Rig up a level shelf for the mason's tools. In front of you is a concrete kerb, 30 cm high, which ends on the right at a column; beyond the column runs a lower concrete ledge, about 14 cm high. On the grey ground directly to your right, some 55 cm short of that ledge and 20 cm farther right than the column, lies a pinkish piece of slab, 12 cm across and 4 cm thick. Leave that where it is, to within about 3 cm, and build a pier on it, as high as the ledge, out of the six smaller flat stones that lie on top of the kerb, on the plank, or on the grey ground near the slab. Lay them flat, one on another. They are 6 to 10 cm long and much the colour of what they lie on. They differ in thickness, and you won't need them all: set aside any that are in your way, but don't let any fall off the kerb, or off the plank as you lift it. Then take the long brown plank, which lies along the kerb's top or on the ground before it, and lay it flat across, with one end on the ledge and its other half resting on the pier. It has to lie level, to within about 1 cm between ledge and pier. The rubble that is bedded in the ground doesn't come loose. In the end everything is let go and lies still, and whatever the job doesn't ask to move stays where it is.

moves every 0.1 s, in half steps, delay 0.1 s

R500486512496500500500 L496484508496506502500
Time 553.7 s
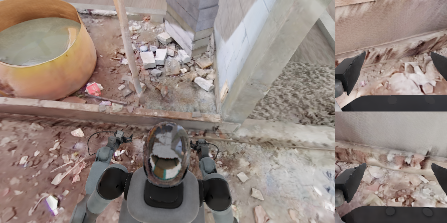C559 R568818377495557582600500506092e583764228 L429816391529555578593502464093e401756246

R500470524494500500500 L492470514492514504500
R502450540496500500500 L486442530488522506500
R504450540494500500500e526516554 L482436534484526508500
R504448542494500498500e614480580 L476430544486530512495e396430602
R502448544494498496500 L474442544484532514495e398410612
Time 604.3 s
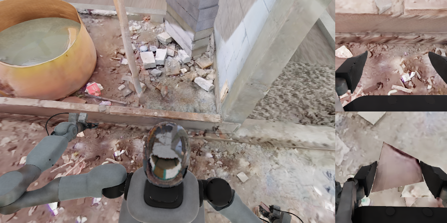C559 R684844255514586549595502469063e616705209 L375775388504582558600501492088e365674263

R552522440e498550512
R528510468
R512504484
R502500496
hold
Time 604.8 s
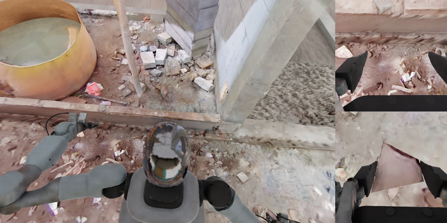C559 R691846248516586548594501467063e616713211 L375775388504582558600501492088e365674263

hold
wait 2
R500524498
R500548496
R500554498
R502550496
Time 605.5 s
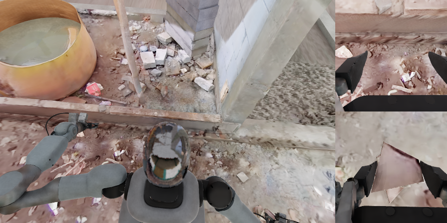C559 R690853248515586548595501468063e616719213 L375775388504582558600501492088e365674263

R502532496
R502518498
R500506496500502498525
R498502500500502500525
R498500498500500500522
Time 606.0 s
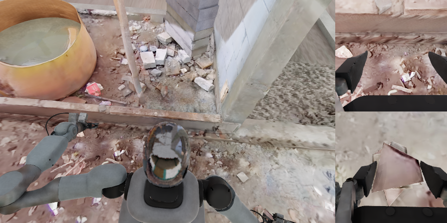C559 R691858247516586548594501467079e615724215 L375775388504582558600501492088e365674263

R500498500500500500509
R498482500
R498468500
R500452500
R498442502
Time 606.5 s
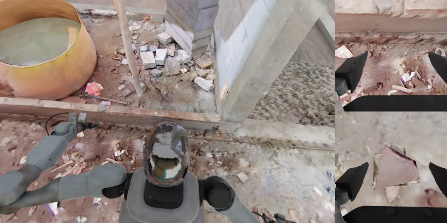C559 R691852247516586548594501467087e616719213 L375775388504582558600501492088e365674263

R498446502
R496456504
R496476504
R498492502
hold
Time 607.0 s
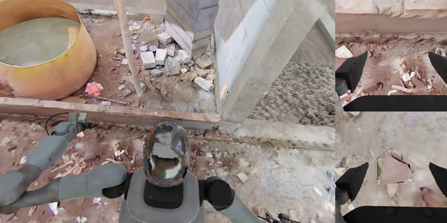C559 R691843247516586548595501467087e616709210 L375775388504582558600501492088e365674263

hold
hold
R484494516500494500500
R468488532500488500500
R440478560500478500500
R422472580500472500500
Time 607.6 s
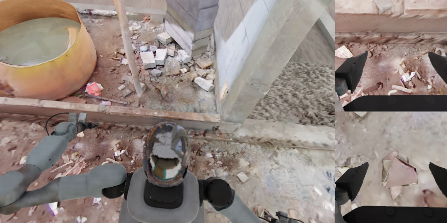C559 R685841252513587548597500475087e617704210 L375775388504582558600501492088e365674263

R404466596502468502500
R398464600502466502500
R398464600502464502500
R398462600502464502500
R398462600502466502500e502474504
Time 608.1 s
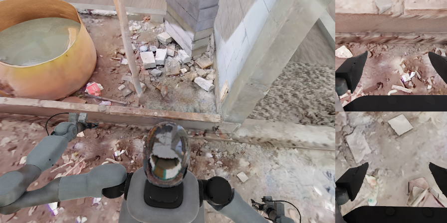C559 R664833275499586550600500502087e619692211 L375775388504582558600501492088e365674263

R398462598502466502500e500486500
R400460602504466502500
R400460598502466502500
R400462600502466502500
R400462600502466502500e512516512
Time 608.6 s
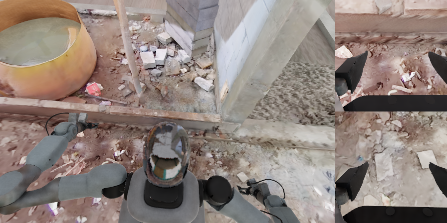C559 R640824299483586548595501532087e622687214 L375775388504582558600501492088e365674263

R402462596502466500500e512524514
R402456604504466502500
R400458600504464502500
R402460600504464500500
R400462596502466500500
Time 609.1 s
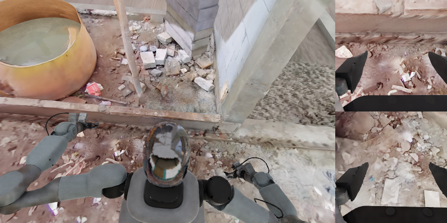C559 R613814327468586540579501561087e630690227 L375775388504582558600501492088e365674263

R400460598502466502500e542522586
R400462596502466502500e542518600
R404466596502468500500
R402470592500470500500
R404470594500470500500
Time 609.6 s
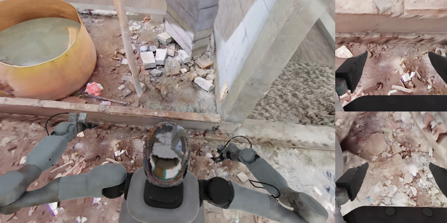C559 R590806349458585531561501579087e639693250 L375775388504582558600501492088e365674263

R408474596502472500500
R410474598502474500500
R412478596500474498500
R412478600502476498500
R412482600502478500500
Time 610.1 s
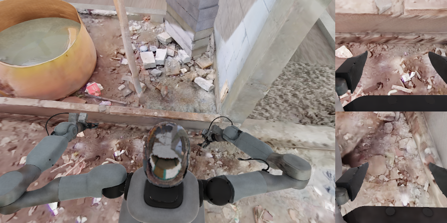C559 R564799373451585520540501592087e639689289 L375775388504582558600501492088e365674263

R410486598500478500500e441476644
R412488600500480498500e429478638
R414486602502482498500
R412488602502484500500
R412492602502486500500
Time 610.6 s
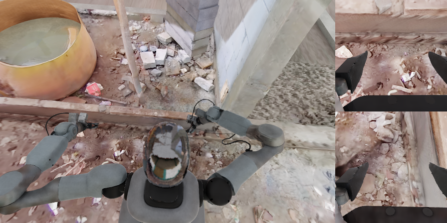C559 R536795400447585509520502598087e620686325 L375775388504582558600501492088e365674263

R412496604502488500500
R412496606502490500500
R414498604502492500500
R416498604502494500500
R434500586502496498500
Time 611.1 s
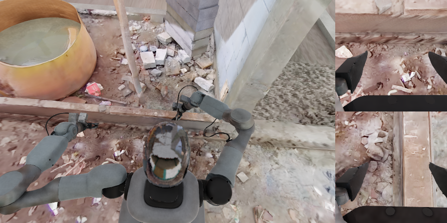C559 R511794424446584504510501600087e596690346 L375775388504582558600501492088e365674263

R450500570502498498500
R480500540
R500500518
R508500504
R506502500
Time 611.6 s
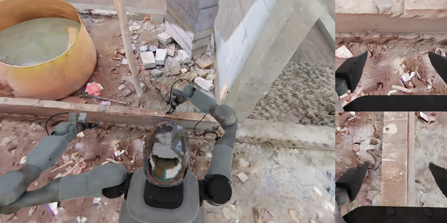C559 R504794432447585504508500600087e583694352 L375775388504582558600501492088e365674263

R504502500
hold
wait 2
R498520500
R494540500
R490556498
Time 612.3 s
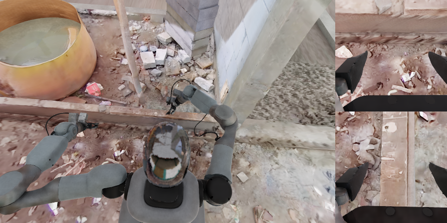C559 R505796432447584504509501600087e582695352 L375775388504582558600501492088e365674263

R488558500
R490552502
R490548504
R490540504
R492536504
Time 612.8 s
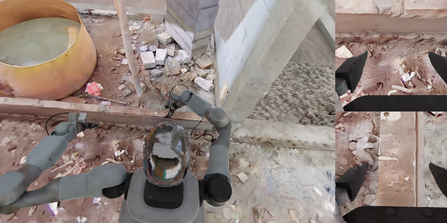C559 R501810432447584504508501600087e577704353 L375775388504582558600501492088e365674263

R496520504500498500460
R498508504500500500460
R500500504500500500460
R500500502500500500460
R498500498500500500460
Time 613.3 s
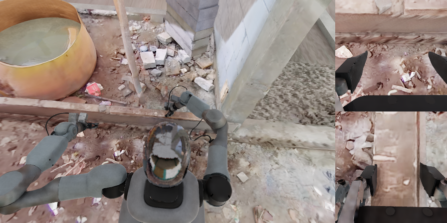C559 R501813433446584504508501600053e574707354 L375775388504582558600501492088e365674263

R498500498500500500460
R498500498500500500460
R498482498
R498464498
R498438502
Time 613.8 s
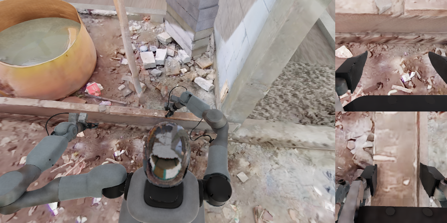C559 R502812431448585502508502600053e576705353 L375775388504582558600501492088e365674263

R494416512
R492416518
R490426514
R492454508
R492472510
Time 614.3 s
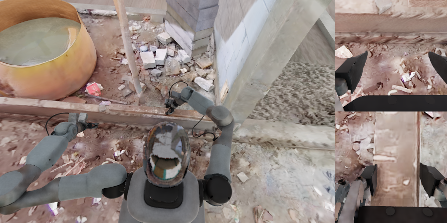C559 R502800431448585503508502600053e579697353 L375775388504582558600501492088e365674263

R492482510
R492482512
R492482512
R494482512
R496484512
R498488508
R500494504
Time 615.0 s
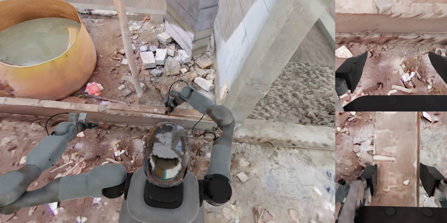C559 R501797432447585503508501600053e581696353 L375775388504582558600501492088e365674263

hold
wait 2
R494500480500504500490
R492498458500510500490
R508498428498512500490
R522500410498512500490
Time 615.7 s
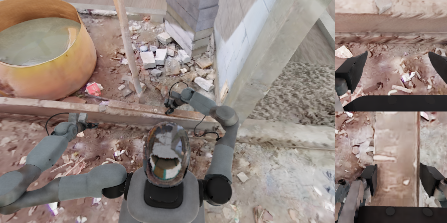C559 R502797426447585508516500599053e590694349 L375775388504582558600501492088e365674263

R548500398498516500490
R564498390498516502490
R574498386498516502490
R578500386498516502490
R582504386498516500490
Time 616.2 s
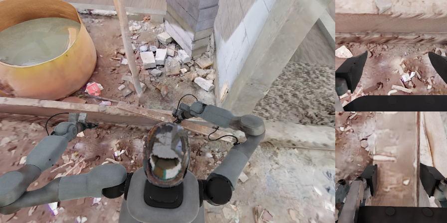C559 R519796406449584517531500595053e613690334 L375775388504582558600501492088e365674263

R584504388498516500490e580474402
R582502390498516500490e570472396
R582502394498516500490
R584504396498516502490
R582506396498516502490
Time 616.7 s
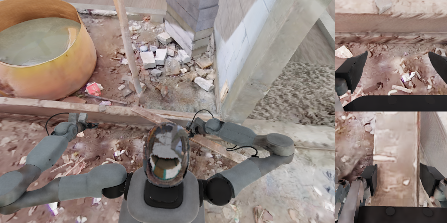C559 R546796378453585526548500588053e634687302 L375775388504582558600501492088e365674263

R580506400498516500490
R578504400498516500490e529512344
R578504400498518502490
R576506402498518504490
R578506404498518504490
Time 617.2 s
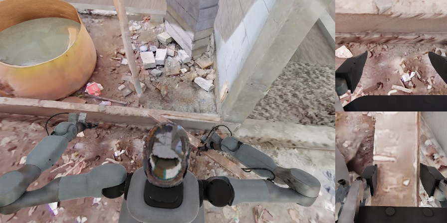C559 R567797358458585532560500580053e641690265 L375775388504582558600501492088e365674263

R578506406498520502490
R582506410500520502490
R582506410500518502490
R584508410498518500490
R590512412498520500490
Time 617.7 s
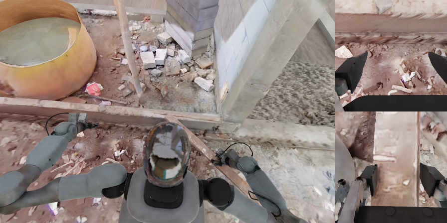C559 R592798333464584540574500567053e626698220 L375775388504582558600501492088e365674263

R592514412498520500490
R596514410496520500490
R596516412496520500490
R598518414498520500490e444494452
R598520414496520500490e452500462
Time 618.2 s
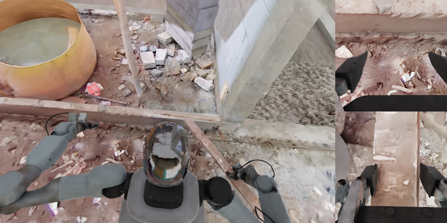C559 R617801313471584546584500554053e610694203 L375775388504582558600501492088e365674263

R600520416496520500490
R602518422498520500490
R604522418498520500490
R606526420496522500490
R606528426496522500490
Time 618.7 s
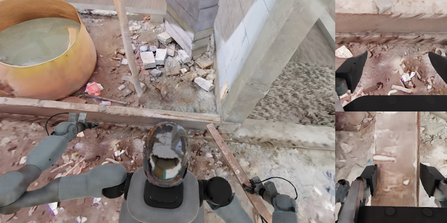C559 R643805294479584550593500538053e604696198 L375775388504582558600501492088e365674263

R606532432498522500490
R608534434498522502490
R612540446496522502490
R614546456496524500490
R610556482498524500490e540554542
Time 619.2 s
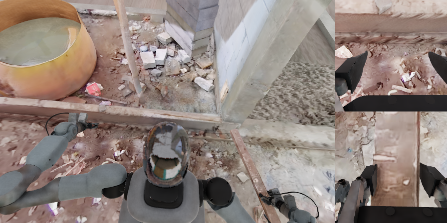C559 R672813281490584553598500519053e609703203 L375775388504582558600501492088e365674263

R606564502498524500490
R586566540498522502490
R570566568498520500490
R546560592498514500490
R530554602498512502490
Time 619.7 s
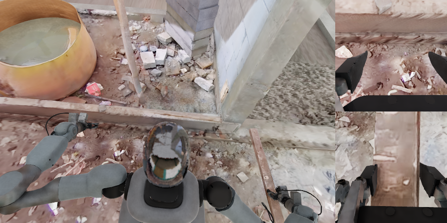C559 R692829293500584554600500499053e619718217 L375775388504582558600501492088e365674263

R518542598498508502490
R512534592498508500490
R508526572498506500490
R504520560498504500490
R504512530
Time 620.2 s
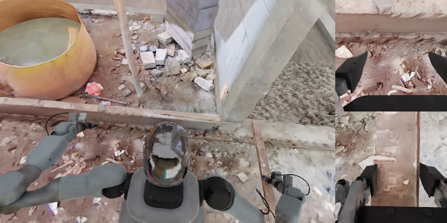C559 R695837313503584554600501492053e624726229 L375775388504582558600501492088e365674263

R502504508
R500502494
R498500494
R498500496
hold
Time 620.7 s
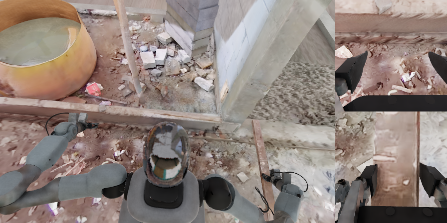C559 R696838315504585553600501491053e625728232 L375775388504582558600501492088e365674263

hold
hold
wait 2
R502522500
R504542500
R502532498
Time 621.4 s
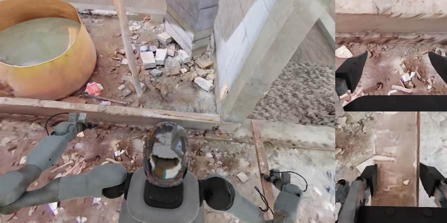C559 R696842316504585553600501492053e625729234 L375775388504582558600501492088e365674263

R502528494
R504530498
R502528500
R502524498
R504520498
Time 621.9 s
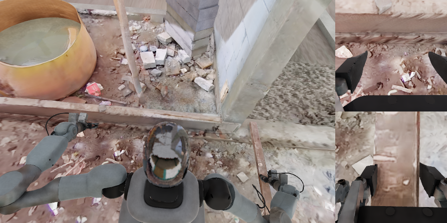C559 R697848315504585553600501492053e625734238 L375775388504582558600501492088e365674263

R502520500
R500516498
R500516498
R500516500
R500516500
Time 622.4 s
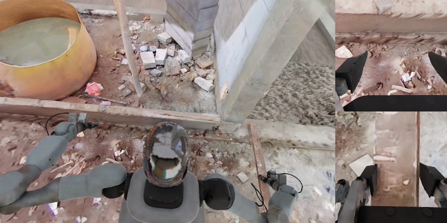C559 R697851315504585553600501492053e624736240 L375775388504582558600501492088e365674263

R500510500
R500504498
hold
hold
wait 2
R500502500502500500528
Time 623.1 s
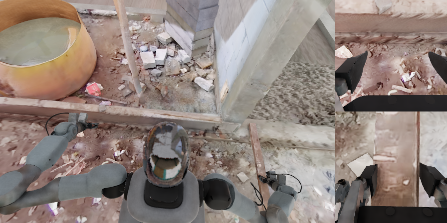C559 R697853315504585553600501492053e624737242 L375775388504582558600501492088e365674263

R500500500502500500528
R500500498500502500525
R496508490496500500510
R496480492
R496454494
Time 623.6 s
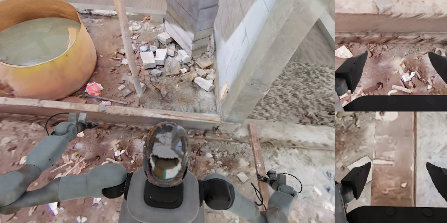C559 R697851315504585553600501491080e624735239 L375775388504582558600501492088e365674263

R490420498
R476406496
R450410486
R430418484
R432438484
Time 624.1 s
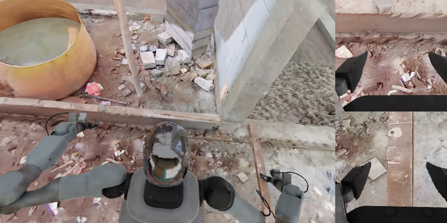C559 R689830312505585553600500491080e623723225 L375775388504582558600501492088e365674263

R444450488
R470472494
R488490498
hold
hold
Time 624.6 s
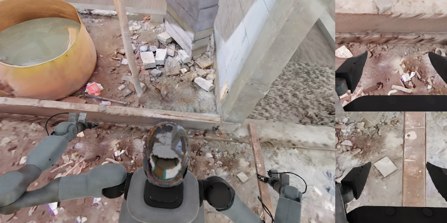C559 R683823311504584553600500492080e618718216 L375775388504582558600501492088e365674263

hold
hold
hold
hold
hold
hold
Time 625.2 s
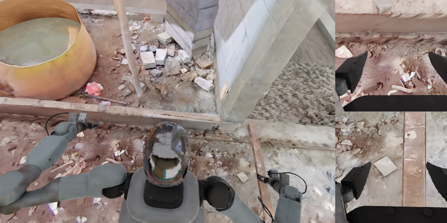C559 R683824311504585553600500492080e618718215 L375775388504582558600501492088e365674263

hold
hold
hold
hold
hold
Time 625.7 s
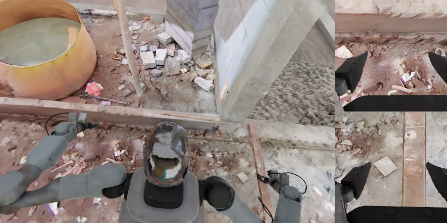C559 R683824311504585553600500492080e618718215 L375775388504582558600501492088e365674263

hold
hold
hold
hold
hold
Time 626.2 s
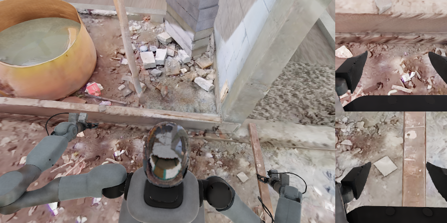C559 R683824311504585553600500492080e618718215 L375775388504582558600501492088e365674263

done
